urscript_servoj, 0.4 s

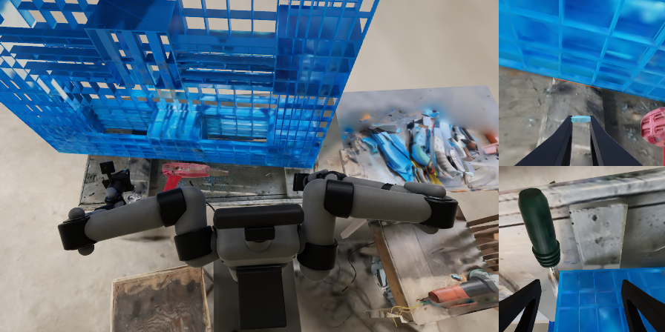R joints -37 99 -73 -148 -79 -11 -46, 277 -218 127, 35 -4 -93, 17 99 3, 69. L joints -20 98 -63 -99 93 -32 -16, 378 497 131, 89 -5 -46, 2 -99 15, 14. Camera -181 26 1202, 46 -2 -89, -6 -100 -1
servoj([-0.6420, 1.7199, -1.2786, -2.5777, -1.3765, -0.1910, -0.8092]) # right
rq_move(59) # right
servoj([-0.3443, 1.7124, -1.1028, -1.7265, 1.6208, -0.5593, -0.2733]) # left
rq_move(214) # left

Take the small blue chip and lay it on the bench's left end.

servoj([-0.6305, 1.8234, -1.2826, -2.4898, -1.4310, -0.2220, -0.6397]) # right
rq_move(56) # right
servoj([-0.3454, 1.5672, -0.9936, -1.5599, 1.6792, -0.4349, 0.0757]) # left
rq_move(227) # left
